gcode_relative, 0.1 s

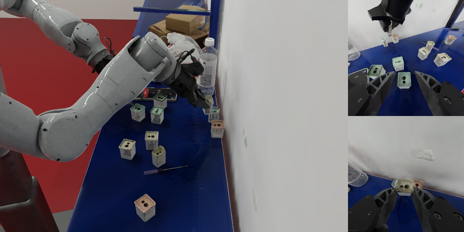R 601 25 97, 69 -2 -72, -3 -100 0, 32. L 396 124 78, 56 -56 -61, -71 -71 0, 47. Camera 341 -704 645, 17 77 -61, 98 -22 0

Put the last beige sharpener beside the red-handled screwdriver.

T1 G91 G1 X-0.9 Y-0.9 Z-0.6 A0.0 B0.0 C0.0 S23.9
T2 G91 G1 X0.0 Y0.0 Z0.0 A0.0 B0.0 C0.0 S47.8
